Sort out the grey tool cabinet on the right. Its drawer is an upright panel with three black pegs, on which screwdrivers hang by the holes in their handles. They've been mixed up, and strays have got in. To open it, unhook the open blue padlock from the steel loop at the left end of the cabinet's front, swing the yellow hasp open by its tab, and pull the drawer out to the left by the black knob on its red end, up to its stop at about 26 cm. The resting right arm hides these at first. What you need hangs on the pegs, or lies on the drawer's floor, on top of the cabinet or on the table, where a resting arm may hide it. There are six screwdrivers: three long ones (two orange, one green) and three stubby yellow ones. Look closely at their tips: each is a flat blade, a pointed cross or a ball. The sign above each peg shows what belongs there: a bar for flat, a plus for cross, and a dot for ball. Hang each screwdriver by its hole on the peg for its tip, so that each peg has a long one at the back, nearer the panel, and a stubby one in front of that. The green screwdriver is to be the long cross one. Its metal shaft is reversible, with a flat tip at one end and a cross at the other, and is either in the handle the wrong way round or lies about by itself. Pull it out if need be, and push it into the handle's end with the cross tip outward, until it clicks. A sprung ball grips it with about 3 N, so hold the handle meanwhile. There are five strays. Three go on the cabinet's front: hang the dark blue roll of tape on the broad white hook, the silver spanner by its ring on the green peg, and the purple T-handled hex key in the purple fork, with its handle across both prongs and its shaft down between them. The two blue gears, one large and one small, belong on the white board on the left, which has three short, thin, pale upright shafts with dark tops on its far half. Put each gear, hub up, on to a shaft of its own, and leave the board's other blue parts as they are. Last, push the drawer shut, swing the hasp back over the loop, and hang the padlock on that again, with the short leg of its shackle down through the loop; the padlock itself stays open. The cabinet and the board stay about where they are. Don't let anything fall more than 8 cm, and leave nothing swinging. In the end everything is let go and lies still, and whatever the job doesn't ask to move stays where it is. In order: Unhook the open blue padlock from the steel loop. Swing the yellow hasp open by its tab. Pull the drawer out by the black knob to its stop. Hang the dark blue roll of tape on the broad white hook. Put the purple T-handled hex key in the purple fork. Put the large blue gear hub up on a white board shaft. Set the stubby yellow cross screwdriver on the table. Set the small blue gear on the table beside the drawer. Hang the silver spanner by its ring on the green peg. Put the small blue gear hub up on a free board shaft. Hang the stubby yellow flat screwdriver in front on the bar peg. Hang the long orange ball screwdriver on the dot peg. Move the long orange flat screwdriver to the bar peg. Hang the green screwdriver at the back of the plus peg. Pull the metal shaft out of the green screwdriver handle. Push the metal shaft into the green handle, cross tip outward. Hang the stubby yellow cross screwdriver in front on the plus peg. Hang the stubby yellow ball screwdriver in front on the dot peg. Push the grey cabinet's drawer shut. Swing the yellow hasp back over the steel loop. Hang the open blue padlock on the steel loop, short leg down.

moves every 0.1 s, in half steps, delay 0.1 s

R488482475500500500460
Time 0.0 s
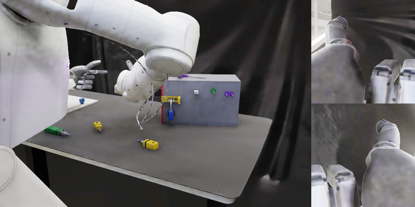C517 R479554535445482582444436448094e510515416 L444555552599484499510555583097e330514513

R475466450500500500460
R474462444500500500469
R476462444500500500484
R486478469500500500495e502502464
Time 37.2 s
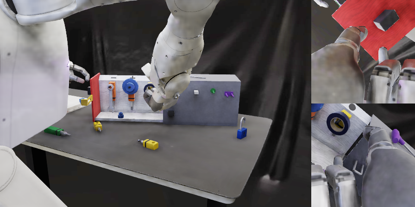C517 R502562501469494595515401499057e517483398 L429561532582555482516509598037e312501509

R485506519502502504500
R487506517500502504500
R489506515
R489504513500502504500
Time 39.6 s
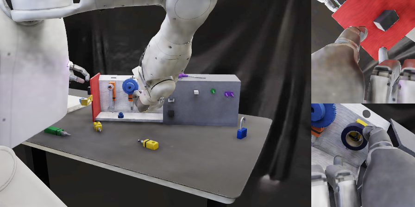C517 R493567512473491596526403498057e516486413 L429561532582555482516509598037e312501509

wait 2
R503500518e497502514
R505500548e491506540
R501500552500502500500e491506544
R498500526e495504522
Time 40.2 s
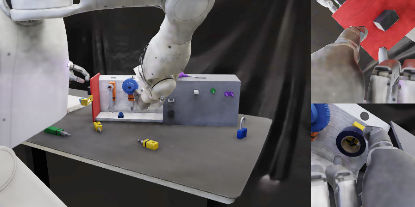C517 R493567519474491596526403498057e516487417 L429561532582555482516509598037e312501509

R500500506
hold
hold
hold
R500502500500500500460
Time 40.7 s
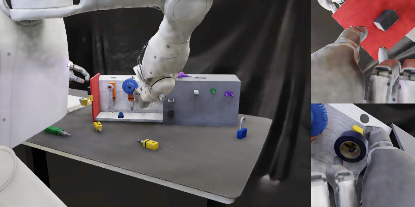C517 R493567520474491596526403498057e515487419 L429561532582555482516509598037e312501509

R500500500500500500460
R500500500500500500460
R500500498500500500460
R500500500500500500460
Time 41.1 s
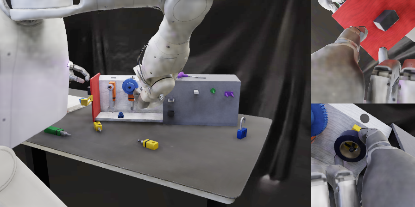C517 R493567520474491596526403498044e515487419 L429561532582555482516509598037e312501509

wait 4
R500498498
R500496498
R500494498
R500494498
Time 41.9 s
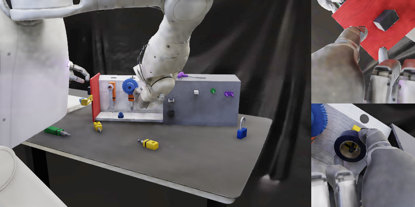C517 R493566520474491596526403498044e515487418 L429561532582555482516509598037e312501509

R501496488
R499498478
R500500476
R500498476
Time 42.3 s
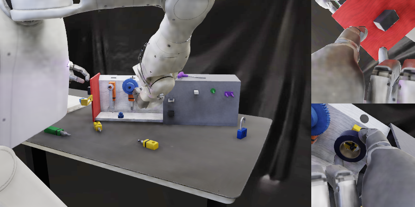C517 R493566516474491596526403498044e516486415 L429561532582555482516509598037e312501509

R500498476
R500498476
R500498476
R500500476
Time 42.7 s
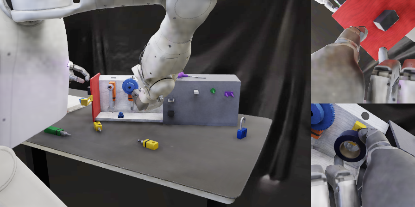C517 R493566511474491596526403498044e517485409 L429561532582555482516509598037e312501509

R509482460
R518464445
R520460441
R520460443
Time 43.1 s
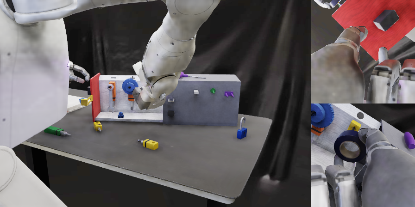C517 R495560500474491596526403498044e516485395 L429561532582555482516509598037e312501509

R522460443
R522460443
R512476469
R504492494
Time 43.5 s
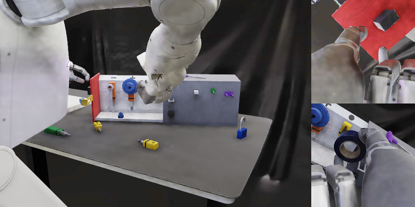C517 R499553490474491596526403498044e513487377 L429561532582555482516509598037e312501509

hold
hold
R516508499498500498490e502498504
R558528500497504490490e509488523
R602546501497504480490e515478543
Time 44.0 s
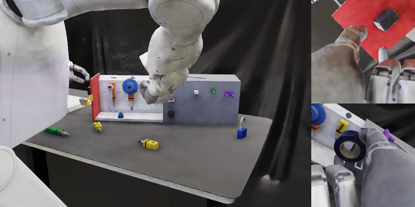C517 R505556490475493597522403498044e514487378 L429561532582555482516509598037e312501509

R628548500498502474490e516476557
R628538500498498472490e514480563
R602522503498496474490e510484555
R560510504499496484490e506492536
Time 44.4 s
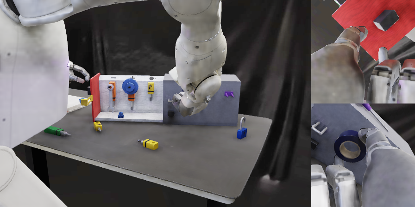C517 R529563490475498597505400500044e516483387 L429561532582555482516509598037e312501509

R522504501500498494490e501498514
hold
hold
hold
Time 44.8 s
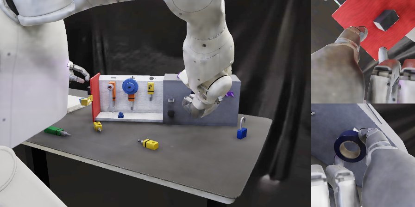C517 R534564490474500596500400500044e517483391 L429561532582555482516509598037e312501509

hold
R499500508
R499500516
R499498518
R501498516
R501500512
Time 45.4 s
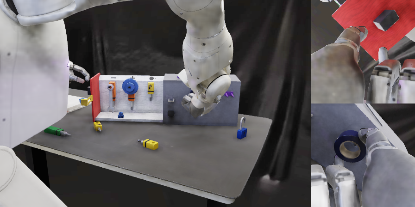C517 R534564493473500596500400500044e517482394 L429561532582555482516509598037e312501509

R501500512
R501500512
R499500510
R501500508
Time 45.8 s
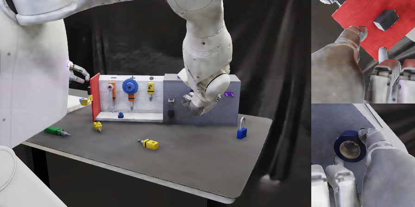C517 R534564496473500596500400500044e517482397 L429561532582555482516509598037e312501509

R501500508
R499500508
R501498508
R501498508
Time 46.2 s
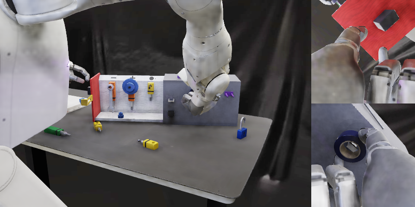C517 R534564498473500596500400500044e517482399 L429561532582555482516509598037e312501509

R499500508
R500500506
R502500506
R502500506
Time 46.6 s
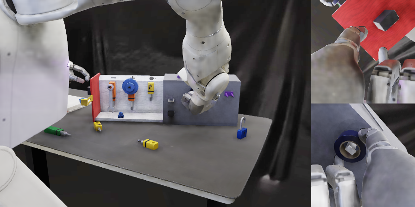C517 R534564499473500596500400500044e517482400 L429561532582555482516509598037e312501509

R499500508
R499500508
R500500506
R502500506
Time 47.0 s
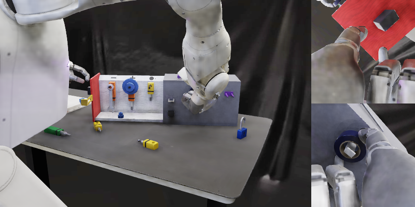C517 R534564500473500596500400500044e517482402 L429561532582555482516509598037e312501509

R502500504
hold
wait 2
R498506500
R500512500
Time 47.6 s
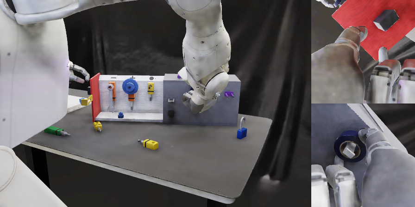C517 R534565501473500596500400500044e517482402 L429561532582555482516509598037e312501509

R500512500
R500512500500502500490
R502508500
hold
